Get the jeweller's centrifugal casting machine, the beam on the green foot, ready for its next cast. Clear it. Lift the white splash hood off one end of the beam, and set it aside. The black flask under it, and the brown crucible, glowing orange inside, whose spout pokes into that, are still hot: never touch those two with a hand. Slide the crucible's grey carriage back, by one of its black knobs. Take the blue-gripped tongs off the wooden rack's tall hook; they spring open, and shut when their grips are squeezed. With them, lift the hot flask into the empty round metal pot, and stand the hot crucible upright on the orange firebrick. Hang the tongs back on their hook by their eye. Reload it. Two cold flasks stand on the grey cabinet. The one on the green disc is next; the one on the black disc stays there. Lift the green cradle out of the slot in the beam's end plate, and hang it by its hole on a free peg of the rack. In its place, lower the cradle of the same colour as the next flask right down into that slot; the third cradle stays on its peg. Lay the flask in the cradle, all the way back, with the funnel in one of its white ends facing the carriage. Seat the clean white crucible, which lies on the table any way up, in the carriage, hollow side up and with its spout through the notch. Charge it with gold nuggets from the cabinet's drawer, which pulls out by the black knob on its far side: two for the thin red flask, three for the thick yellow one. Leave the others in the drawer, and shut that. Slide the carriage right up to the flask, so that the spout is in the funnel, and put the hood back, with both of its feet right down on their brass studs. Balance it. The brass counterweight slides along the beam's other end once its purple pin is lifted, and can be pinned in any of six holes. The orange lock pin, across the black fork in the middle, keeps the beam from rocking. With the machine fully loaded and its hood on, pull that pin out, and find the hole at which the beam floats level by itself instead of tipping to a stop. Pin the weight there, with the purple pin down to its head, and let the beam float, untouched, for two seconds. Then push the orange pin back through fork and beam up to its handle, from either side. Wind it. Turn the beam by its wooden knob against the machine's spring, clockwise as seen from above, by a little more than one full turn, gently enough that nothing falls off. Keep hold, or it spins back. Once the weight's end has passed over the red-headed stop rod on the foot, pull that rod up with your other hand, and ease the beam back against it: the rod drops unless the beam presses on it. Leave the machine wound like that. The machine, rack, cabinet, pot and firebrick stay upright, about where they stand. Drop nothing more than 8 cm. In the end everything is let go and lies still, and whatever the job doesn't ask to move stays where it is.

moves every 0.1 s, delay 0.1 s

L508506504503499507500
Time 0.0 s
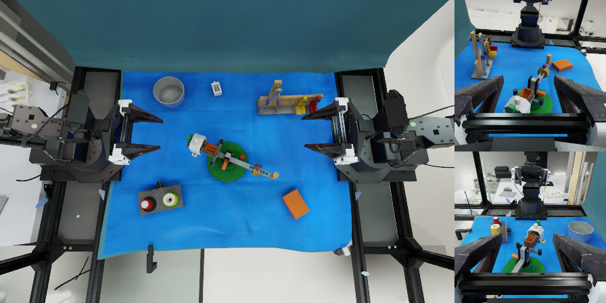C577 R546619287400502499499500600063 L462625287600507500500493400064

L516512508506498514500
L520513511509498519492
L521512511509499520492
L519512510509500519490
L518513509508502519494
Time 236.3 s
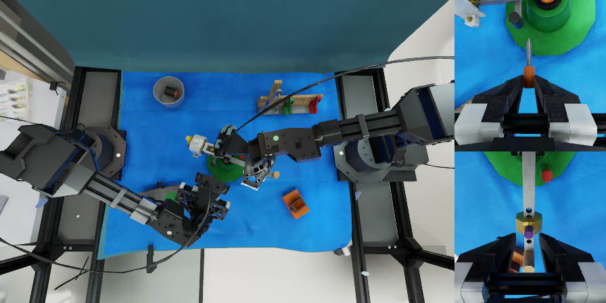C577 R525662273506600495538502592028 L487675260512580559591514462012

R504514501
R504512500500500497500
R504511501500500497500
R504510501500500497500
R505510501500500497500
R505511501500500497500
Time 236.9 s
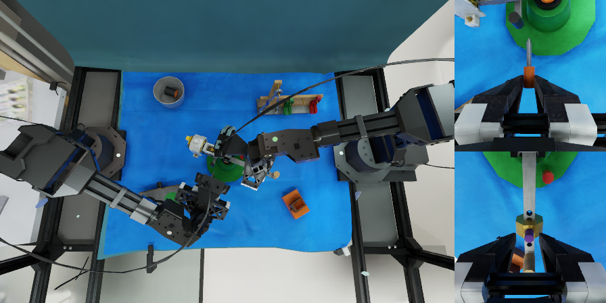C577 R525664273506600495538502592028 L487675260512580559591514462012

R503508501
R502504501
R501502501
hold
hold
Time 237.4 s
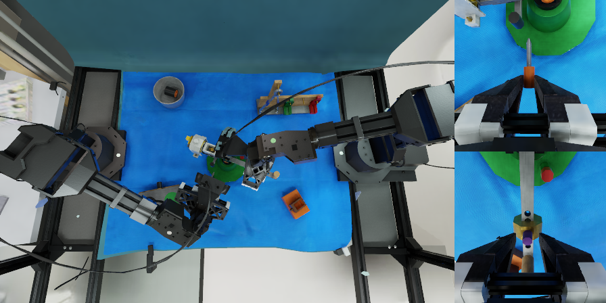C577 R526666272508600495538501592028 L487675260512580559591514462012

hold
hold
R500499500500500500478
R500500501500500500478
R500499501500500500489
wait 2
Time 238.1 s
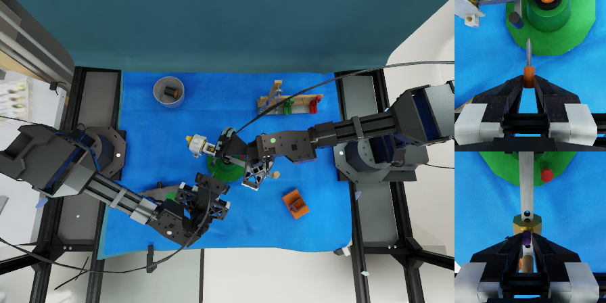C577 R526666273508600495538501592011 L487675260512580559591514462012

hold
R500496500
R499493500501500501490
R498489499
R498486499
R498487499
R498490499
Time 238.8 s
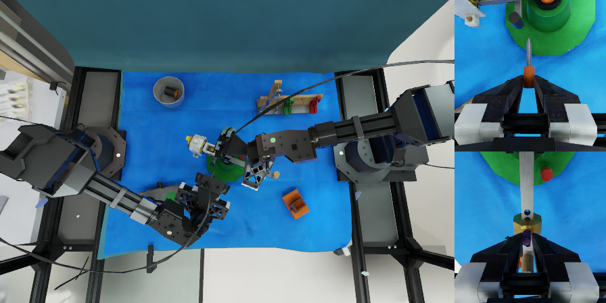C577 R526665273509600495538501592011 L487675260512580559591514462012

R499491500
R498491499
R498491499
R499492499
R498492500
R499496499
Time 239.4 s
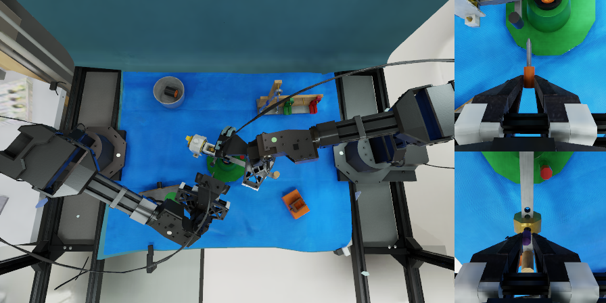C577 R526663273508600496538501592011 L487675260512580559591514462012

R499498499
hold
R498499499
hold
hold
hold
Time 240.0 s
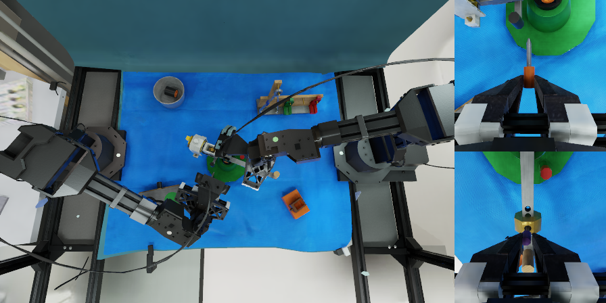C577 R525662272507600496538501592011 L487675260512580559591514462012

hold
R503499498500500503491
R507499497501500506491
R511499496501500507491
R514500495501500506491
R514504494
R514507495
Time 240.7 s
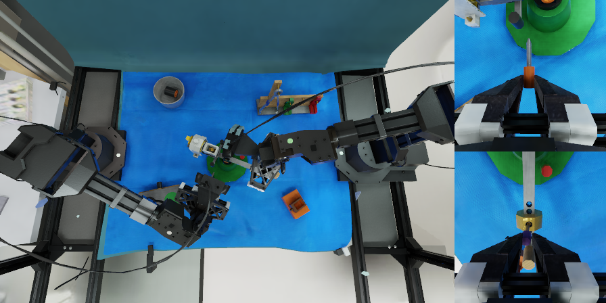C577 R528660271496600497539504592011 L487675260512580559591514462012

R510514497501500500491
R506517499502500502491
R505514501
R505513502501500501491
R504514502502500502491
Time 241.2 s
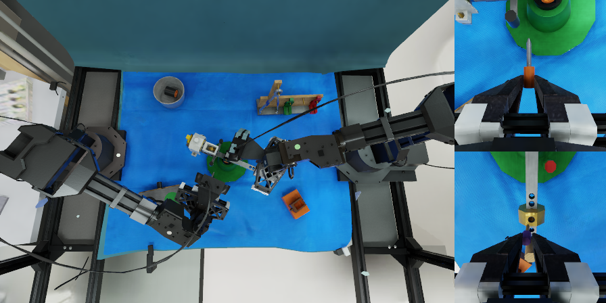C577 R529663270492600498538505592011 L487675260512580559591514462012

R504514502502500502491
R504512502
R505509502
R505510502
R505510502
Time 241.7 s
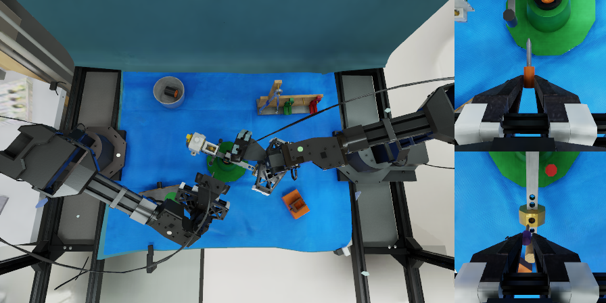C577 R528665270488599499538505592011 L487675260512580559591514462012

R505509502
R506512502
R505513502
R505514502
R505516502501501497491
R505515502501500497491
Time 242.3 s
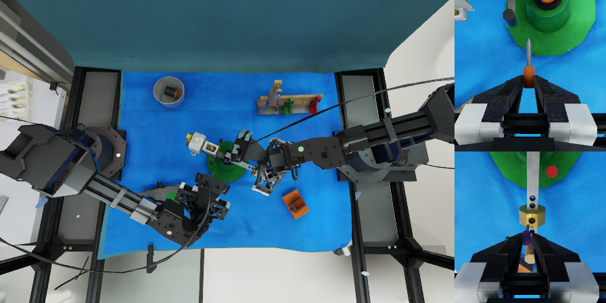C577 R528665270487599499538506592011 L487675260512580559591514462012

R506515502501500496491
R507515503501500496491
R507515503501500496491
R507515503501500495491
R507515503501500495491
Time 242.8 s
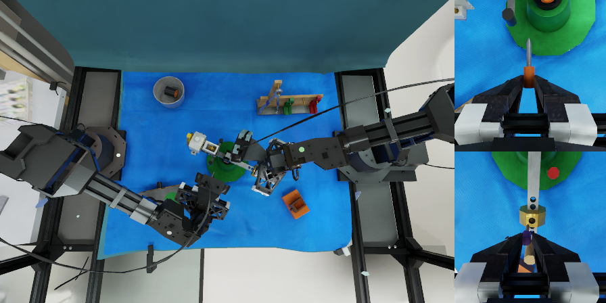C577 R528665270485599499538507592011 L487675260512580559591514462012

R507516504501500495491
R507515503501500495491
R508510504502501497491
R508505505502501499491
R509501504502500501491
R508497504502500502491
R506497503
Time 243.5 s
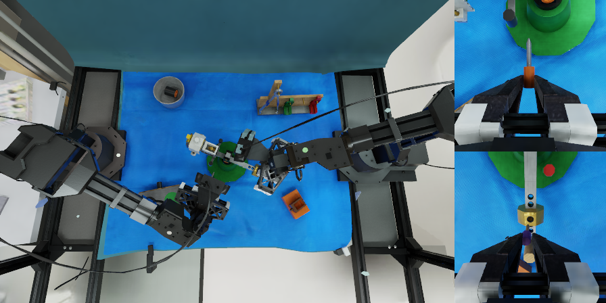C577 R530664271484599501538506592011 L487675260512580559591514462012

R504500502
R503502502
R503504502
R503503502
R502503502
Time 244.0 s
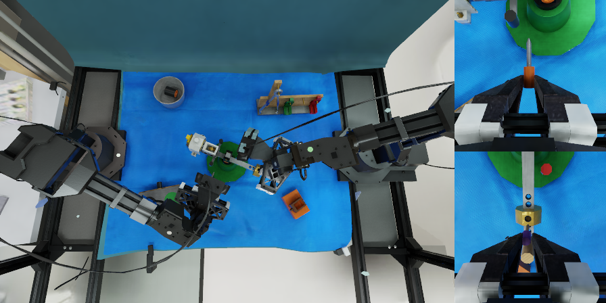C577 R530663271483598501538506592011 L487675260512580559591514462012

R502503501
R502502501
hold
hold
hold
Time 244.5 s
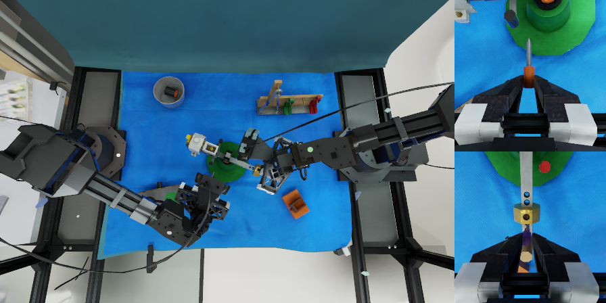C577 R531664271483599501538505592011 L487675260512580559591514462012

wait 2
R498499501499500498491
R496498501498500497491
R493496501498499496491
R490495501498499497491
R491496502
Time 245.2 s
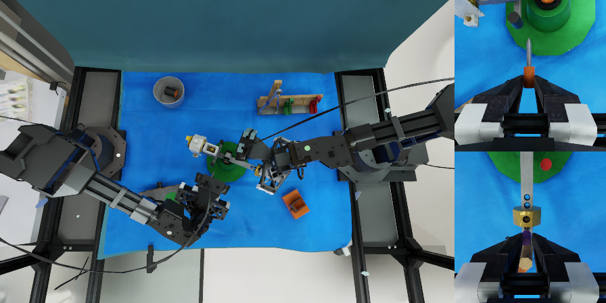C577 R531663271487599500538505592011 L487675260512580559591514462012

R493497501
R495498501
R495499501
R495499500
R495499501
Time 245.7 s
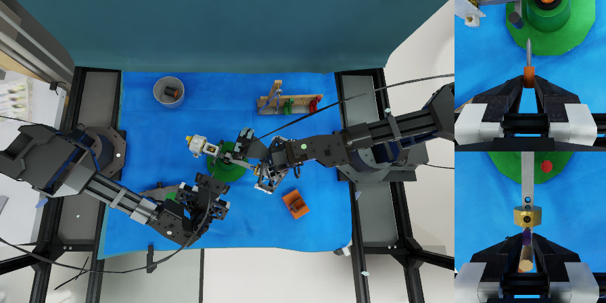C577 R530663271489599499538505592011 L487675260512580559591514462012

R496499501
R498498501
hold
hold
hold
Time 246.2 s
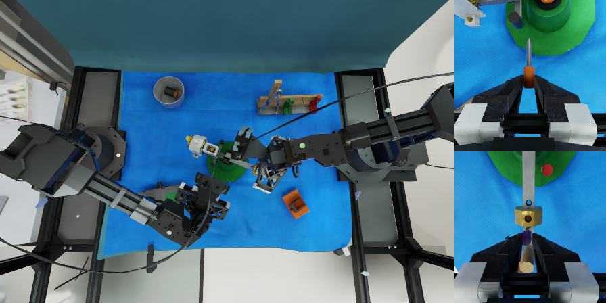C577 R529663271488599499538505592011 L487675260512580559591514462012

R499498499497500494491
R498496499494501489491
R503498499496501491491
R508501497498501495491
R507507495500500501491
R504510496501500504491
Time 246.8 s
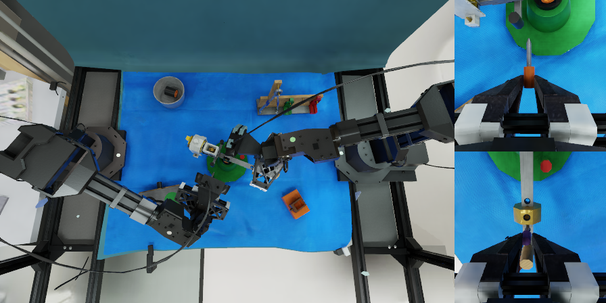C577 R529663272497600495539506592011 L487675260512580559591514462012

R504509496501499503491
R504507497502499503491
R504507498502500503491
R504507498502500504491
R504505497501500503491
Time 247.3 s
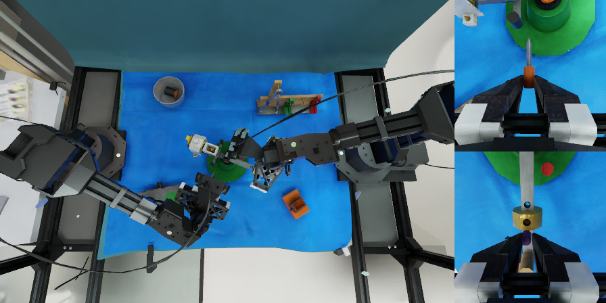C577 R529667272492600497539506592011 L487675260512580559591514462012

R504502497
R504500497
R504499497
R505499497
R504501497
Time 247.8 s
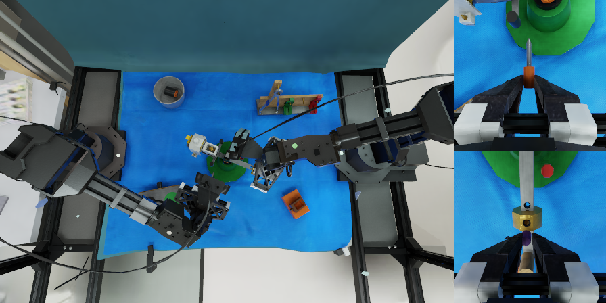C577 R529668272491600498539506592011 L487675260512580559591514462012

R503503497
R503505498
R503506498
R503505498
R503504497
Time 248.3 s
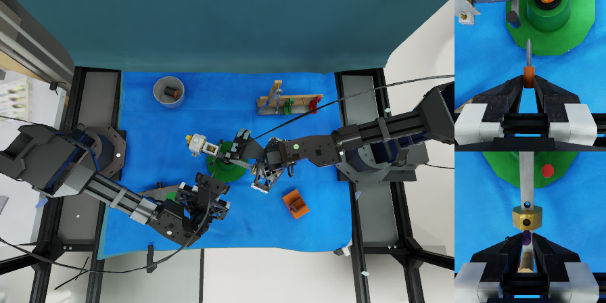C577 R529668272490599498539506592011 L487675260512580559591514462012

R504503498
R504504498
R503503498
R503503498
R503502498
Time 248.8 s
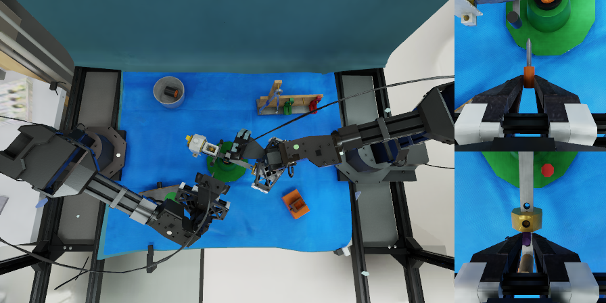C577 R529669272490599498539506592011 L487675260512580559591514462012

R503503498
R501501498
R502501498
R500497498498500496491
R497493498496499492491
R498492498496499490491
R499490498496500492491
R498486499497500496491
R497482498
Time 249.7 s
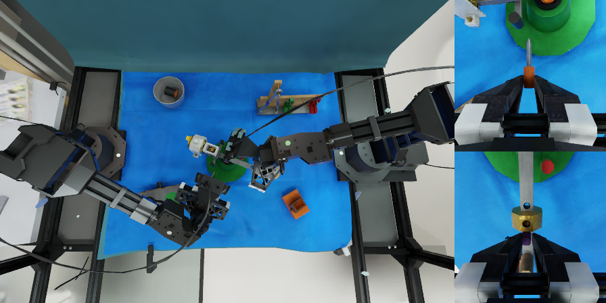C577 R529666271500600495539505592011 L487675260512580559591514462012

R498485498
R498490498
R497492498
R497493498
R497493499
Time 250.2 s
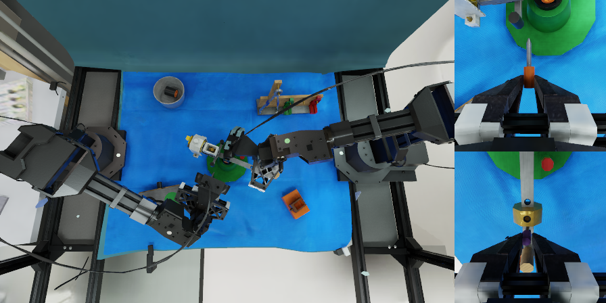C577 R529664271501600494539505592011 L487675260512580559591514462012

R498493499
R497494499
R497495500
R497497502
R497497503
